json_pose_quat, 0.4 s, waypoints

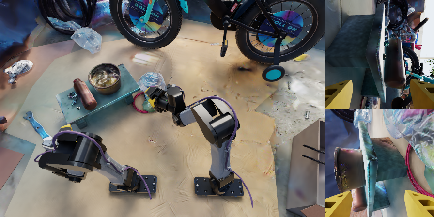R 391 135 109, 56 78 -27, -14 -23 -96, 56. L 188 462 116, 98 19 -9, 10 -1 100, 63. Camera -157 36 890, 52 3 -85, 4 -100 -1
{"right": {"position": [0.391, 0.135, 0.109], "rotation": [0.573, -0.761, 0.234, -0.192], "gripper": 0.056}, "left": {"position": [0.188, 0.462, 0.116], "rotation": [0.420, 0.479, 0.564, 0.525], "gripper": 0.063}}

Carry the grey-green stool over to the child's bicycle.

{"right": {"position": [0.405, 0.153, 0.119], "rotation": [0.621, -0.718, 0.236, -0.207]}, "left": {"position": [0.188, 0.472, 0.116], "rotation": [0.428, 0.443, 0.567, 0.547], "gripper": 0.058}}
